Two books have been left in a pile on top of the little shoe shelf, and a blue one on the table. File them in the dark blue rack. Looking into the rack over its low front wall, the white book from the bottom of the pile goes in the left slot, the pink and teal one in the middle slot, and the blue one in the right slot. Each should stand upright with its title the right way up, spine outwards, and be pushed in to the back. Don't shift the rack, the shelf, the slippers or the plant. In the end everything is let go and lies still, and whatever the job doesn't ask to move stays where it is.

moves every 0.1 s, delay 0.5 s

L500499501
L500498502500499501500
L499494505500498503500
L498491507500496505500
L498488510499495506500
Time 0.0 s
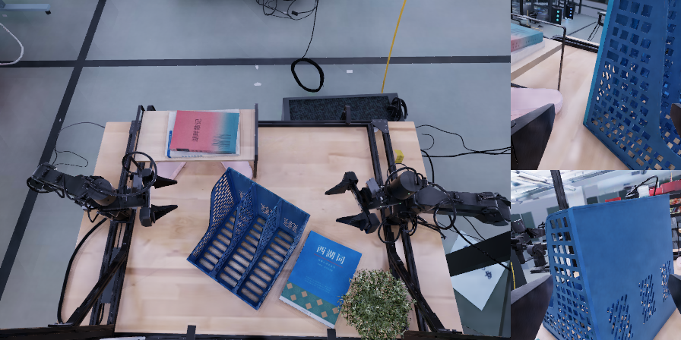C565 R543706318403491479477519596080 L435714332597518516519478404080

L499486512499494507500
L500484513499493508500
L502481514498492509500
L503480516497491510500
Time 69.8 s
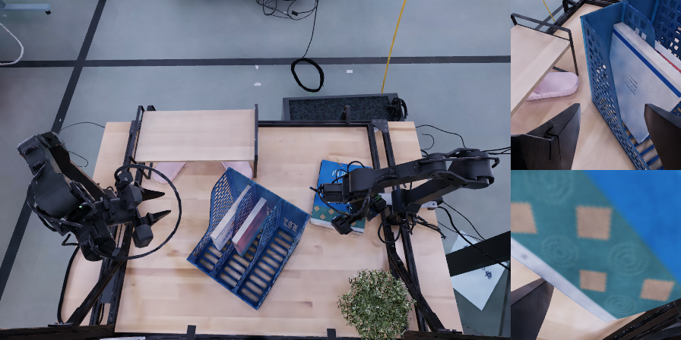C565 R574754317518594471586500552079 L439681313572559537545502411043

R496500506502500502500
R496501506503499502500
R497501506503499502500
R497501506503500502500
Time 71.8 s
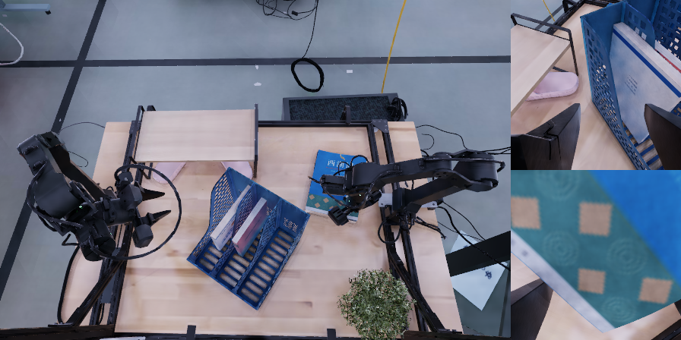C565 R570755327509599486584500554079 L439681313572559537545502411043

R508502503507482505500
R507502503506482506500
R505502504505483507500
R505502504505483506500
R502501507504489504500
R498501509502495503500
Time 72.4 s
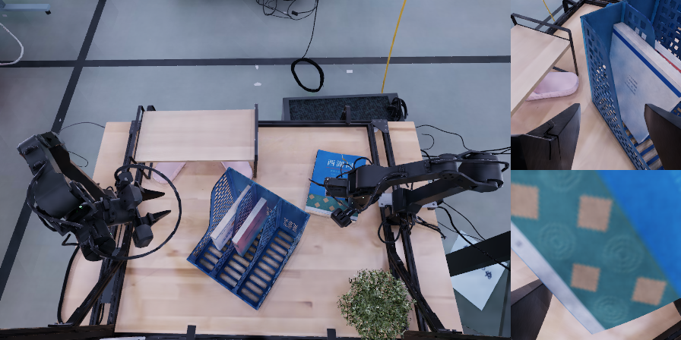C565 R571755328507599493577499564079 L439681313572559537545502411043

R497501512502498503500
R497501514503497504500
R497501515503497504500
R496501516502497504500
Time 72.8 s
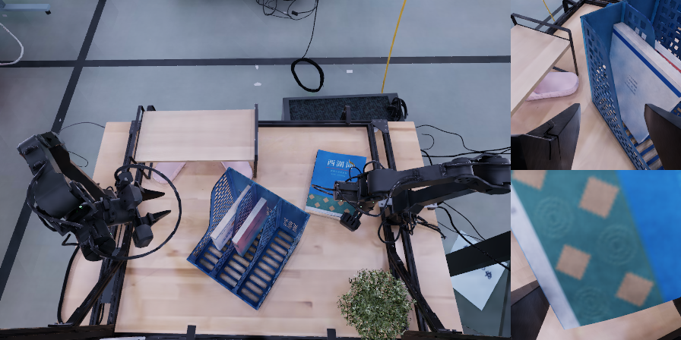C565 R573756330500600500560500580079 L439681313572559537545502411043

R498500510502498503500
R498500509502498504500
R496501512503498505500
R495502515504497506500
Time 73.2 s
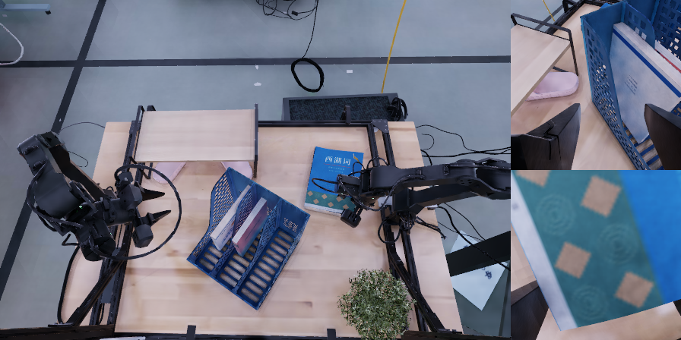C565 R572757334495600503557500582079 L439681313572559537545502411043

R496502515504497507500
R498501509503498504500
R497500509502498504500
R496500512503497506500
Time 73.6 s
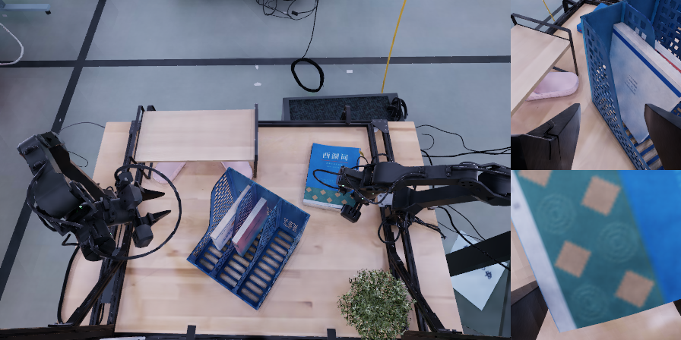C565 R572757339490599506554501584079 L439681313572559537545502411043

R496500515504497507500
R496500513503496506500
R496500513502497506500
R495500514502497505500
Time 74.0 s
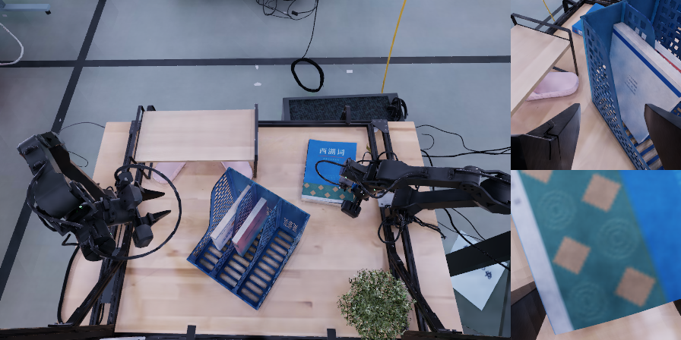C565 R570758344483598510551500586079 L439681313572559537545502411043

R495499515503497505500
R495499514503497504500
R495500514502496505500
R494500514502496505500
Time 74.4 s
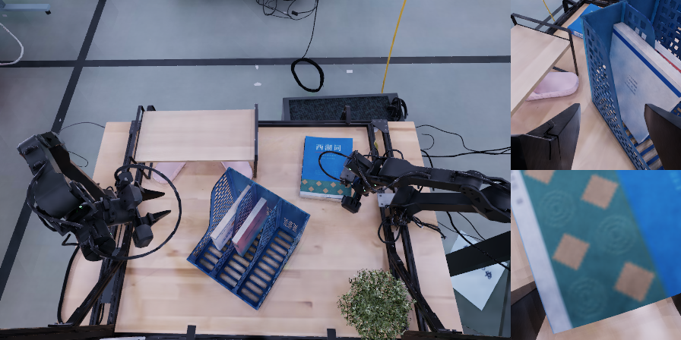C565 R569758349473595513547501588079 L439681313572559537545502411043

R494500514502497505500
R495499513502497504500
R495499513502497505500
R494499513502497505500
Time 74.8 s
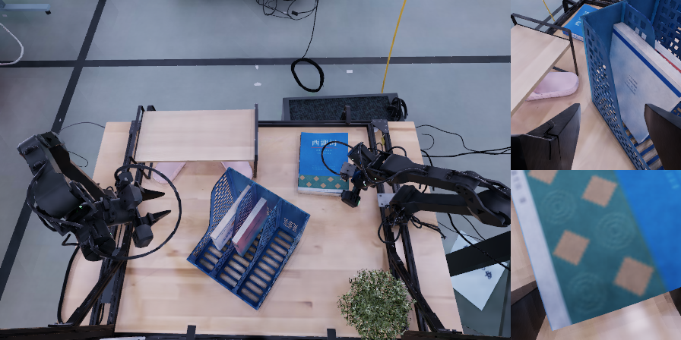C565 R567758354468594515544501590079 L439681313572559537545502411043

R494499512502497504500
R495499510502498503500
R496499509501498503500
R497499507501498503500
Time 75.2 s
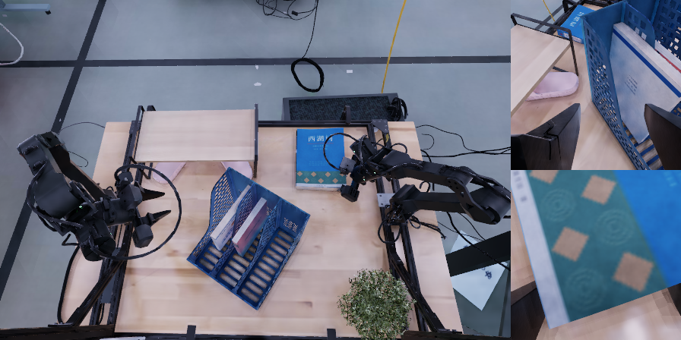C565 R566758360461591515539502592079 L439681313572559537545502411043

R499499501501503502500
R500499496500508501500
R501499494500510500500
R501500495500508500500
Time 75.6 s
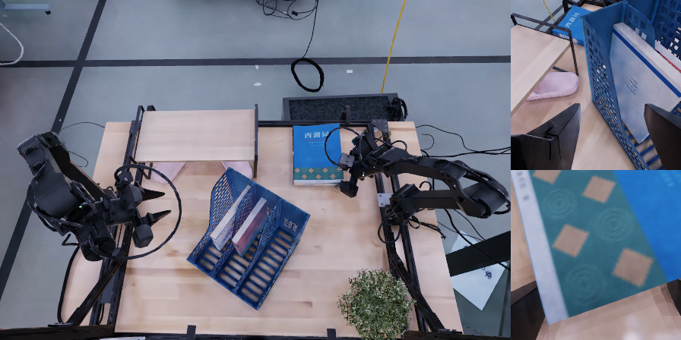C565 R564758364457589516537502593079 L439681313572559537545502411043

R500500495500511500500
R499500496500514500500
R499500497500511500500
R499500497500510501500
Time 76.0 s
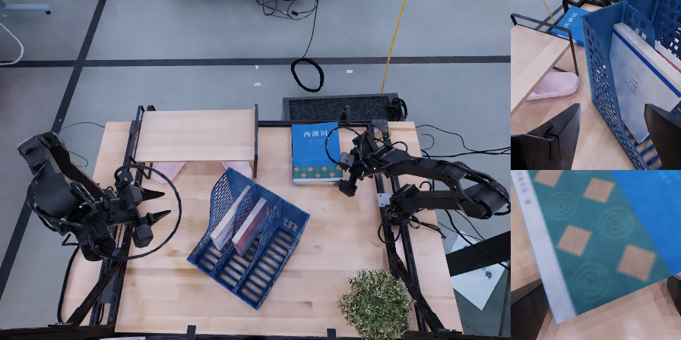C565 R564758364456588519542501591079 L439681313572559537545502411043

R498500496500512501500
R498500497500512500500
R498499498500511500500
R498499497500511500500
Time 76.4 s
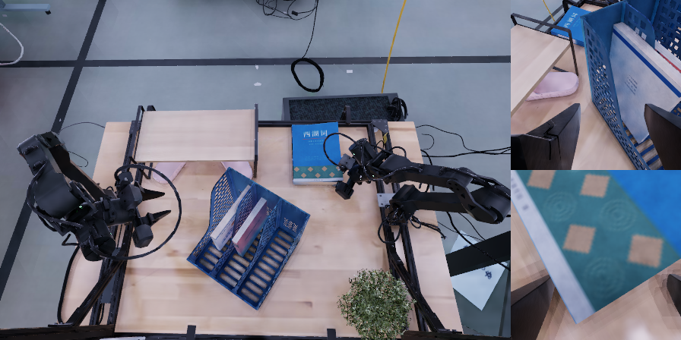C565 R564758363460588526556500583079 L439681313572559537545502411043

R498500496500512500500
R499501496500512500500
R498500497499512500500
R498499497499512500500
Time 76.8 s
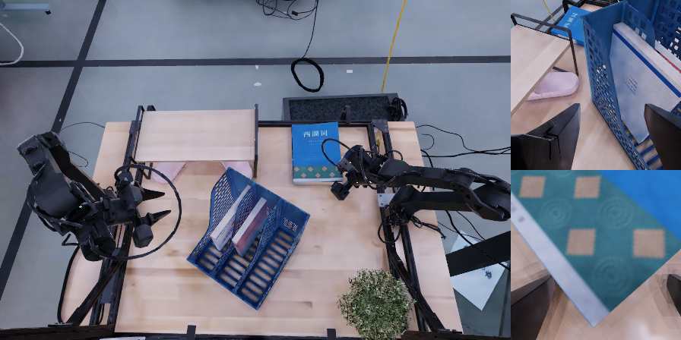C565 R563758362465588533568500574079 L439681313572559537545502411043

R498500497500507500500
R499500498
hold
hold
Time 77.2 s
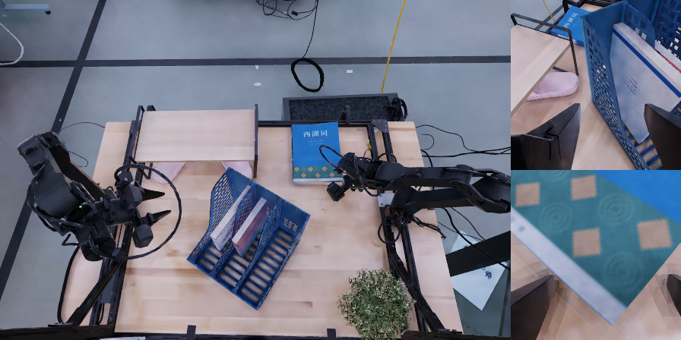C565 R563758360471588538579499562079 L439681313572559537545502411043

hold
R500500501
R500500503500501500500
R500500504
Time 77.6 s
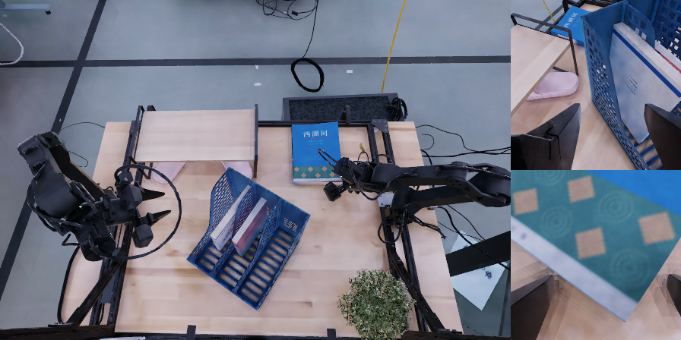C565 R562758360474588541584499555079 L439681313572559537545502411043

R500500504
R500499505500501501500
R500500504
R500500504500502500500
R500500505
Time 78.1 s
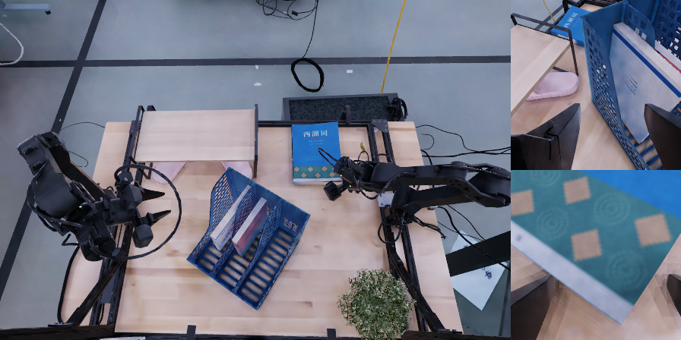C565 R562758360475588541584499554079 L439681313572559537545502411043

R500500505
R500499505
R500500504
R500500505
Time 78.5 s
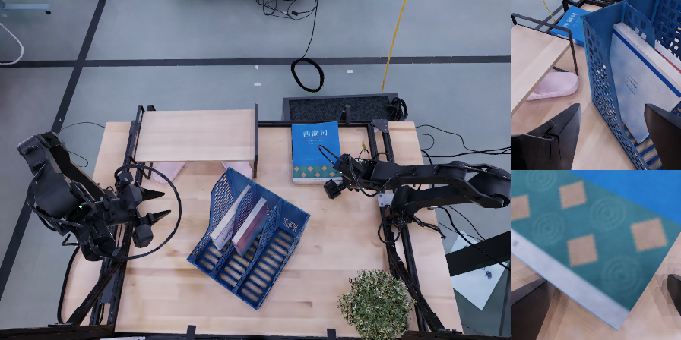C565 R562758362475588540584499554079 L439681313572559537545502411043

R500500500
R500500500500500500500
hold
hold
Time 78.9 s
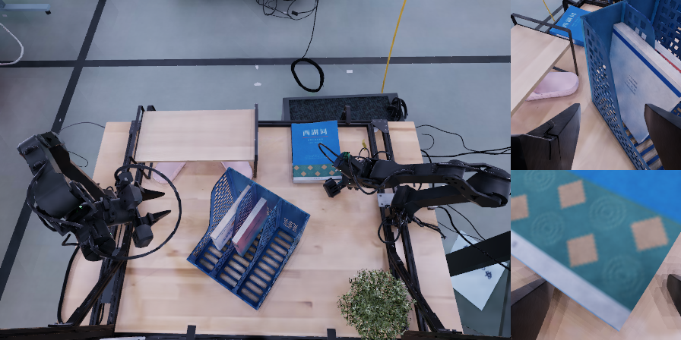C565 R562758362475588540584500554079 L439681313572559537545502411043

hold
hold
R500500503
R500500505501501500500
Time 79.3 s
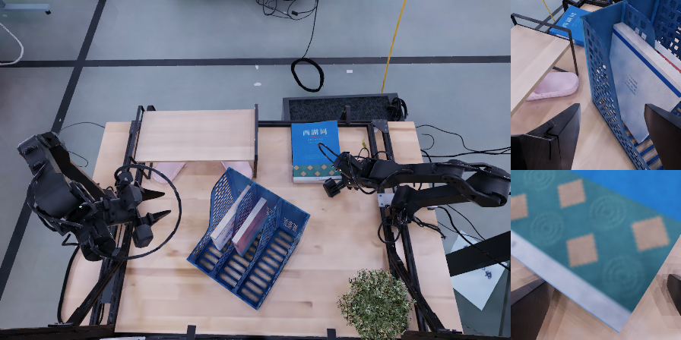C565 R562759363475588539584500554079 L439681313572559537545502411043

R500497504500500501500
R500495504498500502500
R501493504497501502495
R500492503497500503495
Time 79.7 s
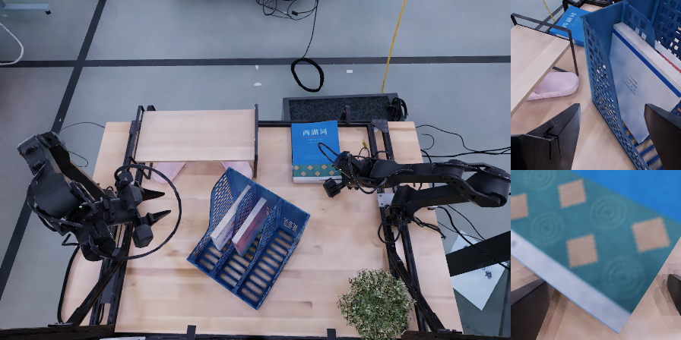C565 R562759363475588539584500554079 L439681313572559537545502411043

R499491504497500503500
R499492505497500503500
R499491505496501504500
R499490504496501506500
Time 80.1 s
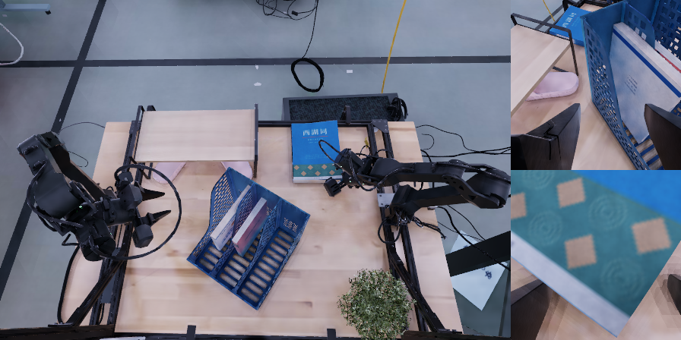C565 R562758363473589536584503555079 L439681313572559537545502411043

R499489504496501507500
R499489505496501507500
R499489505495501507500
R499490505495501508500
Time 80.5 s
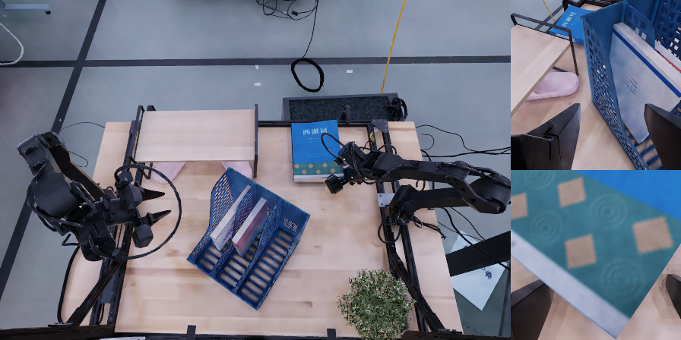C565 R562756363470591529583510555077 L439681313572559537545502411043

R499491504495501510500
R499491504494502512500
R498491504494502514500
R498492504494502514500
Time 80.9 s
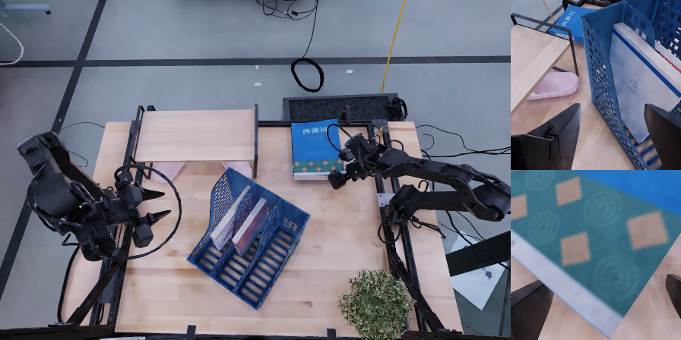C565 R562753363462590522582522553077 L439681313572559537545502411043

R498492504494502513500
R498491504494502513500
R497491504495502513500
R497491505495503514500
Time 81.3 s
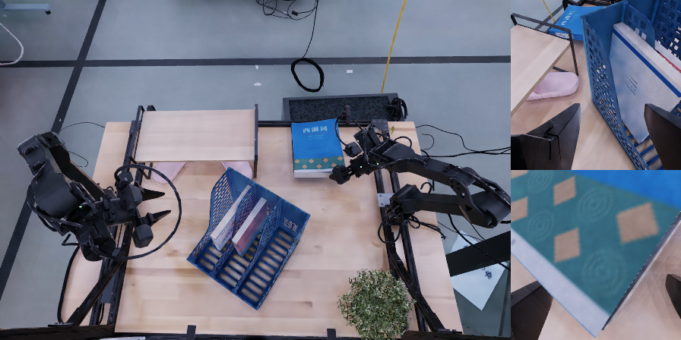C565 R561750363449585514578539549077 L439681313572559537545502411043

R497491505495503514500
R497491504495502513500
R496491505496501513494
R496491504496501513494
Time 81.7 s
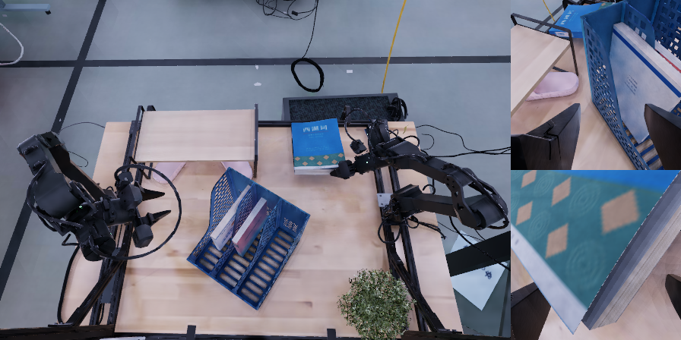C565 R560747363434575507570557542076 L439681313572559537545502411043

R496492504496501513493
R496493504497500513495
R497493504497500513492
R497492504497500512494
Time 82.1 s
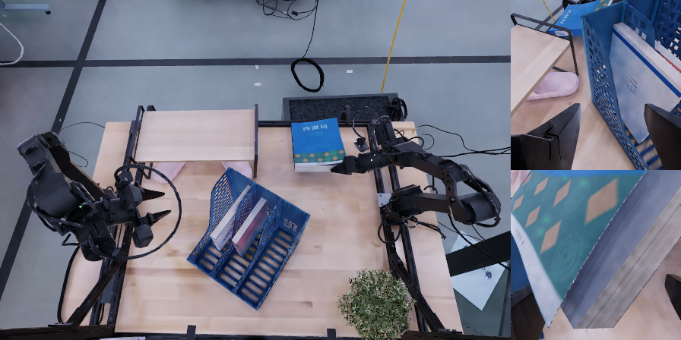C565 R559744364421562504559573535075 L439681313572559537545502411043

R497493504499500512490
R497495503500500511492
R497495503500500511488
R497495502500500511491
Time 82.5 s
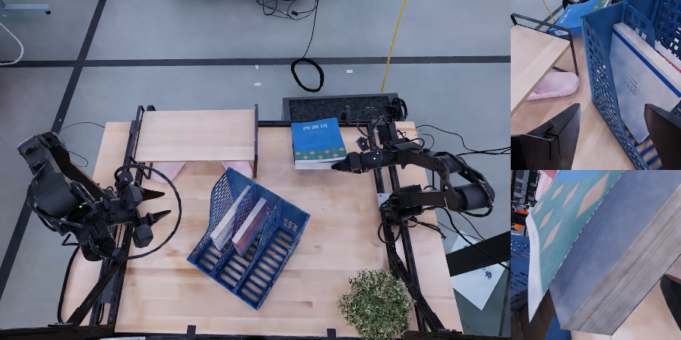C565 R557741364411546500544585530068 L439681313572559537545502411043

R497494502501500511488
R498494503502500510491
R499497503501500506493
R501500504
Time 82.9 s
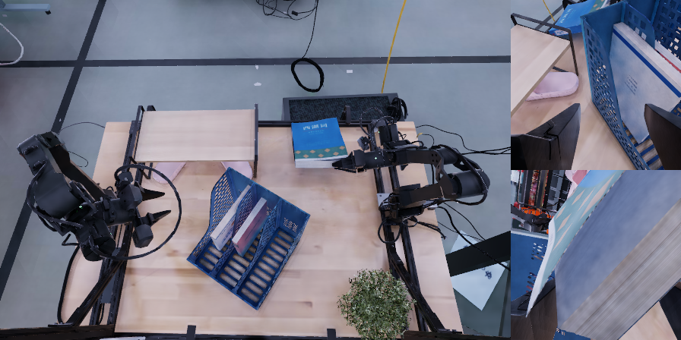C565 R555739364405530499528592529059 L439681313572559537545502411043

R501500504
R501501504
R501501504501502499506
R501501504
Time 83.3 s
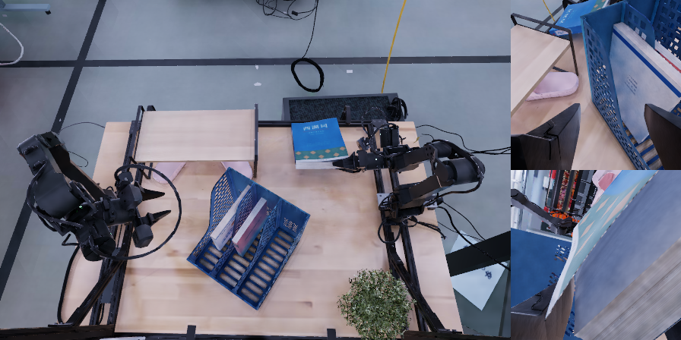C565 R554736364401515497514594530050 L439681313572559537545502411043

R501501503
R501500503
R501500504
R500500504
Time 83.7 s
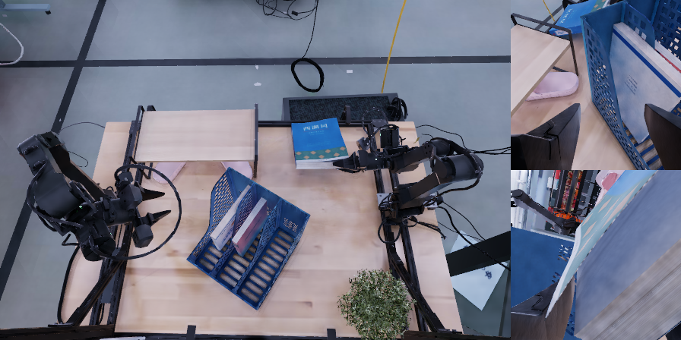C565 R554736364401514497513595530050 L439681313572559537545502411043

R500500504
R501501504
R501500504
R501500504
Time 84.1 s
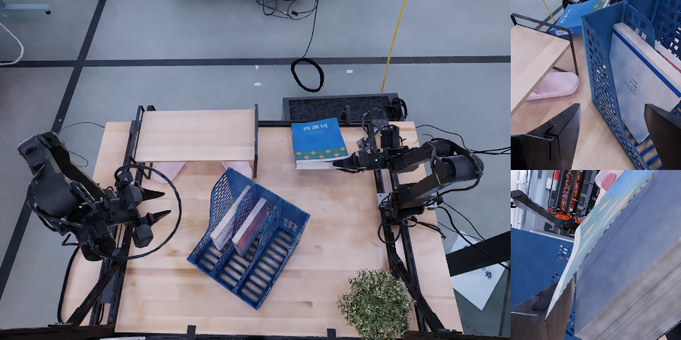C565 R554736364401514498513595529049 L439681313572559537545502411043

R501500504
R501500504
R501501504
R501501504
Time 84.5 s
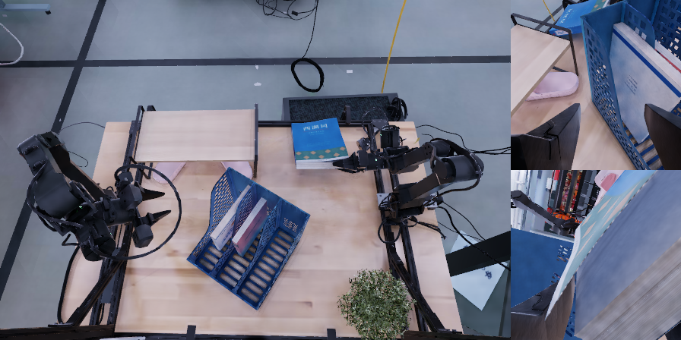C565 R554736364401514497513595530049 L439681313572559537545502411043

R500496503501501499514
R500493503500501499505
R500492501500501499514
R499491498500500500509
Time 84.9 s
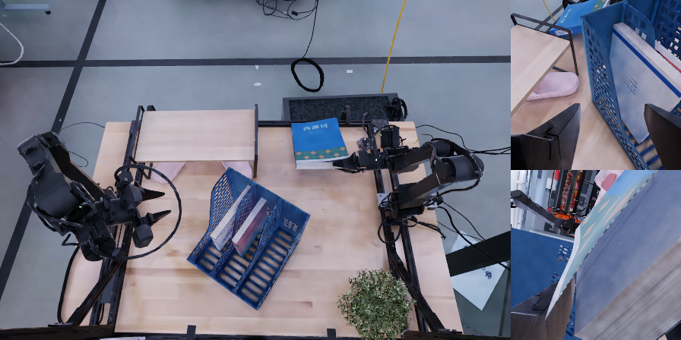C565 R554736364401514497513595529049 L439681313572559537545502411043

R499492497501500501519
R499492498501500501513
R498494502493501500507
R497497507486503499500
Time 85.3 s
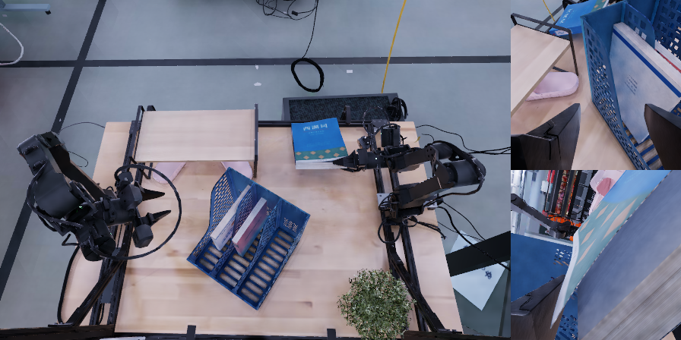C565 R554735365401517500516594529060 L439681313572559537545502411043

R498499506489502499500
R499498506490502500500
R499497506490503500500
R499497507489503499500
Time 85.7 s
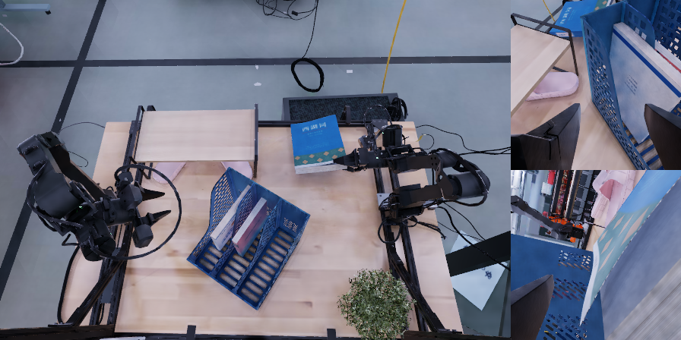C565 R554733365401517500517595527080 L439681313572559537545502411043

R498497506490502499500
R499497506491502500500
R499497506491503500500
R499497505491502500500
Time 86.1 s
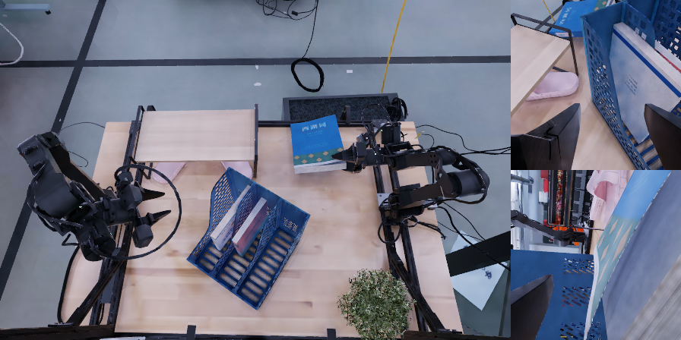C565 R553733367402518501518598511080 L439681313572559537545502411043

R499498505492502499500
R499498505492502499500
R499498505491502500500
R499498506492502500500
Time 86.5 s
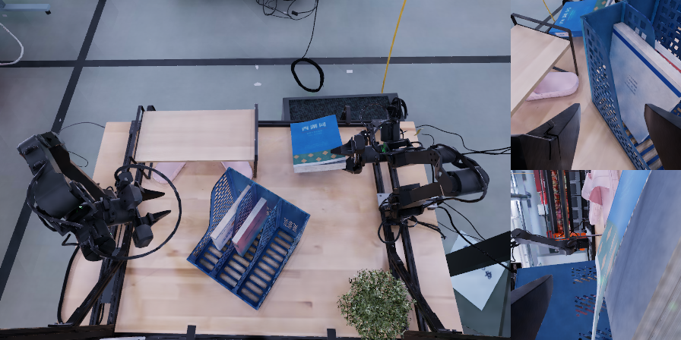C565 R553732369402520502520598494080 L439681313572559537545502411043

R499498504495501500500
R499498504495501500500
R499498504493502500500
R499499505491502499500
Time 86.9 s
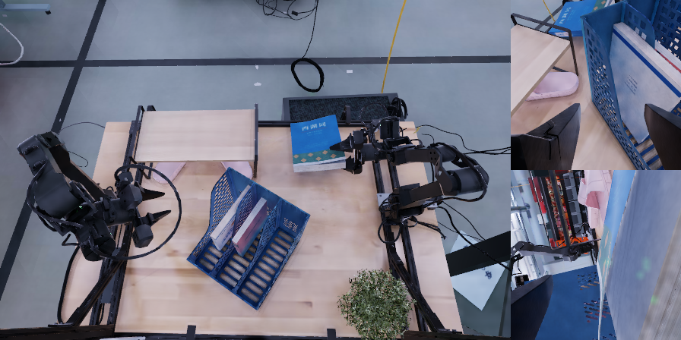C565 R553732371402521502521596481080 L439681313572559537545502411043

R500499505491502499500
R500498503496501500460
R500499501499501501460
R500499500500500500460
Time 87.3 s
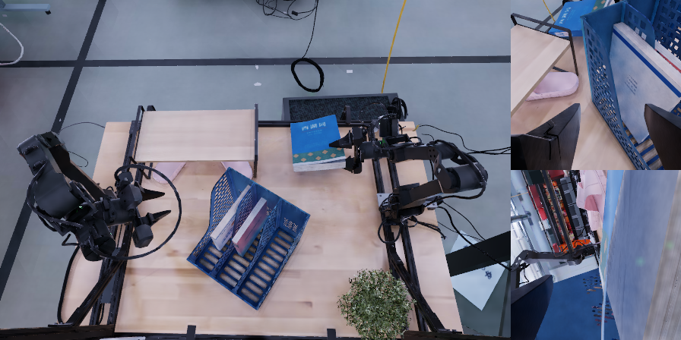C565 R552732372402522503520594472080 L439681313572559537545502411043

R500499501501500500460
R500499501501500500460
R500499500500500501460
R500498500500499501460
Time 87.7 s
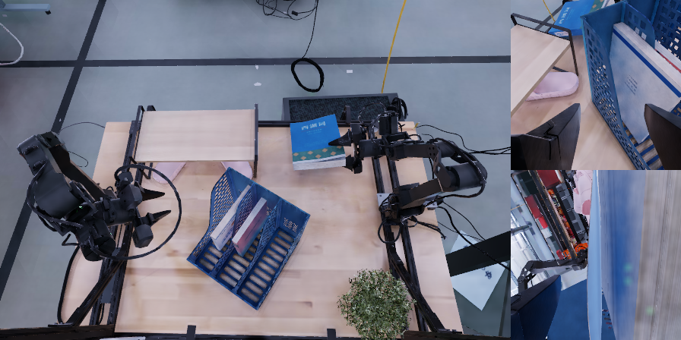C565 R552732374403523503520590462050 L439681313572559537545502411043

hold
hold
hold
hold
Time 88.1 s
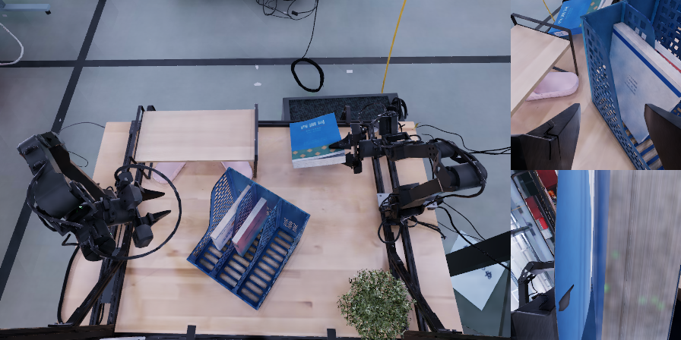C565 R552732374403523503520590462044 L439681313572559537545502411043

R497495498502500493490
R494490496503499485490
R492488492503500481490
R493489489502501481490
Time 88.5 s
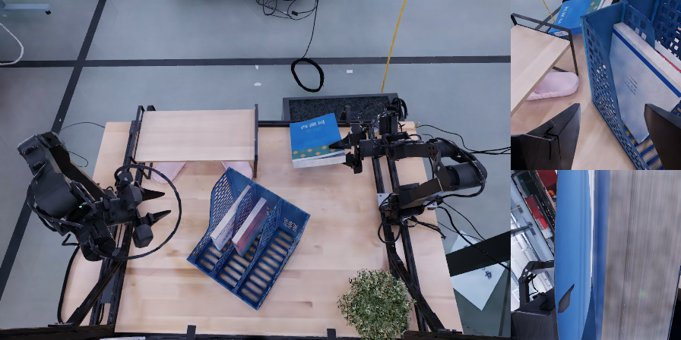C565 R552732374403523503520590461044 L439681313572559537545502411043

R492490488502502481490
R492491488501502481490
R492492489501503483490
R492493490500504485490
R493496492500503488490
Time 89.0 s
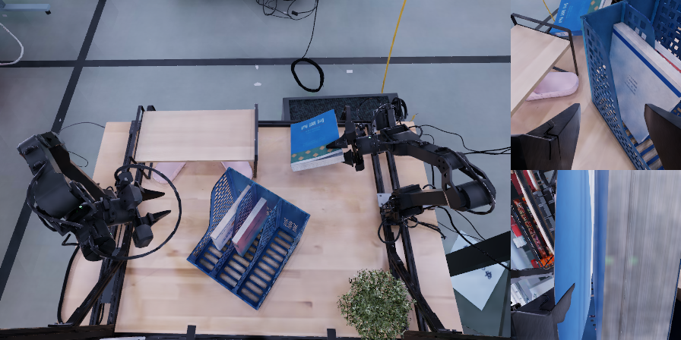C565 R550728372409542503538586465044 L439681313572559537545502411043

R494496492500503487490
R493496491500504486490
R494497493500504488490
R493499493499505488490
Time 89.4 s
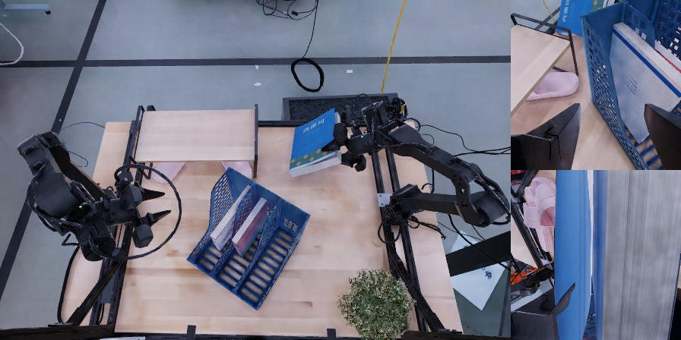C565 R547725368423563507557574465044 L439681313572559537545502411043

R492499492499505485490
R494499493499504488490
R495500495498505488490
R494501495498506487490
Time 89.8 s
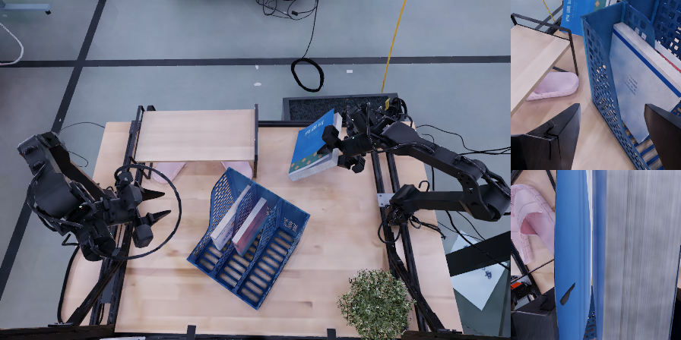C565 R544723364435576510568563463044 L439681313572559537545502411043

R494500496498506489490
R495501497498506489490
R495502497498507487490
R496502497498506489490
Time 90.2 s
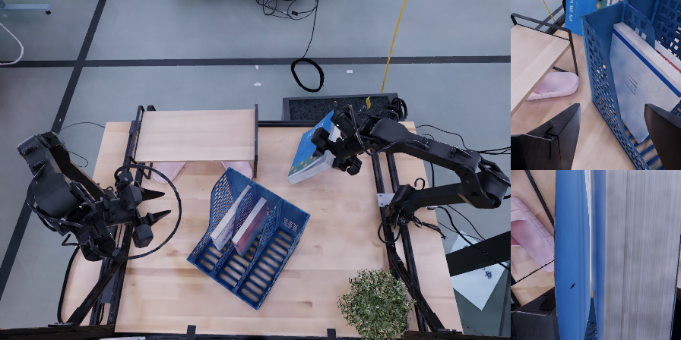C565 R540722362449585512576551459044 L439681313572559537545502411043

R497503498497507489490
R497504498497507488490
R497503499497507489490
R499505500496507489490
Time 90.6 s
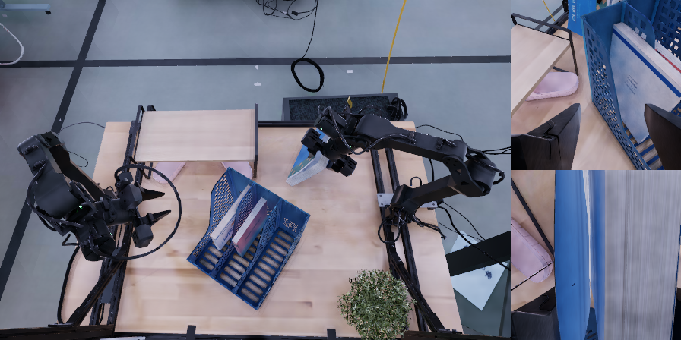C565 R537721360464592513579538452044 L439681313572559537545502411043

R499505501496508489490
R500505501497508489490
R502505501497508490490
R503505502497507491490
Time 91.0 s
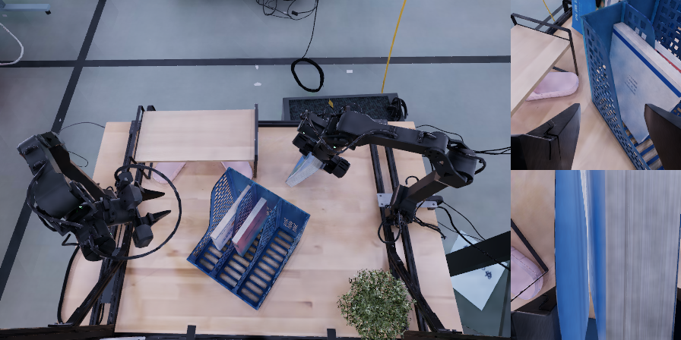C565 R535722360481597512579523443044 L439681313572559537545502411043

R502505502497507492490
R502504502497506493490
R504504502498506494490
R506504502498506495490
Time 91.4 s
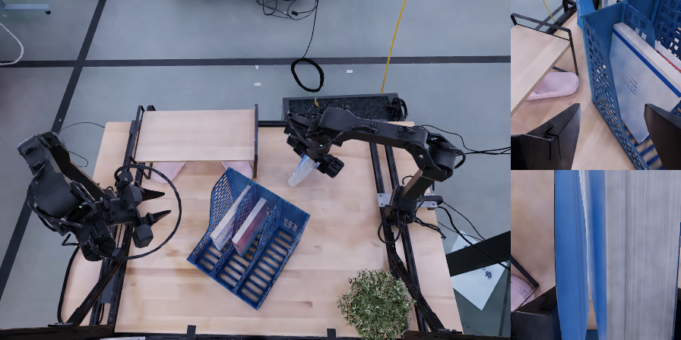C565 R534723360493599510575512435044 L439681313572559537545502411043

R506504502498506495490
R506504502498506495490
R505504501498506494490
R504503501499505496490
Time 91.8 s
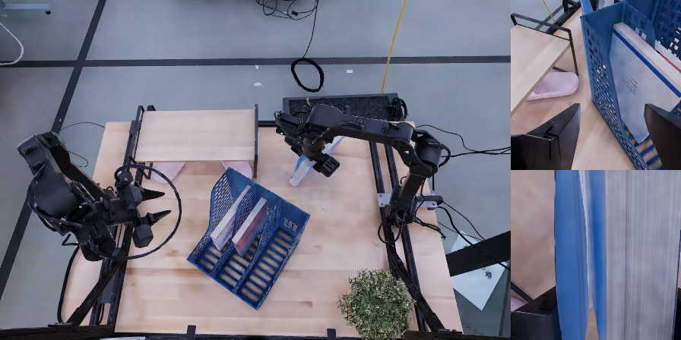C565 R534725361503600506570503428044 L439681313572559537545502411043

R503501500500502498490
R503500499
R503500499
R502501500
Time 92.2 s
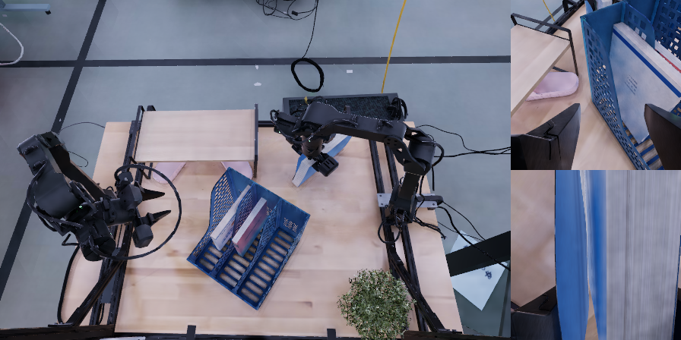C565 R535726362509600503564497423044 L439681313572559537545502411043

R502501500
hold
R501502499
R501503500
R501504500
R500504500
R500504500
R500504500
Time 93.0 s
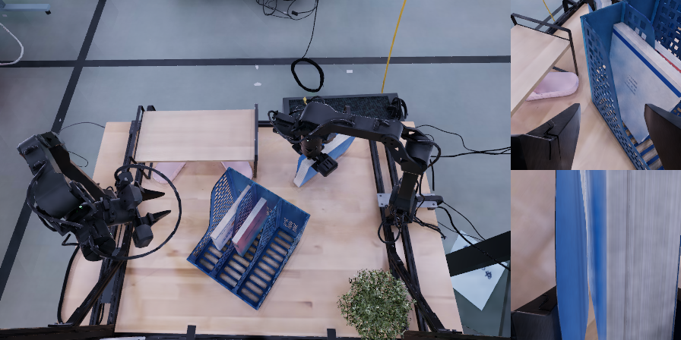C565 R536727362511599503561495421044 L439681313572559537545502411043

R500504500
R499504500
R499504500
R499504500
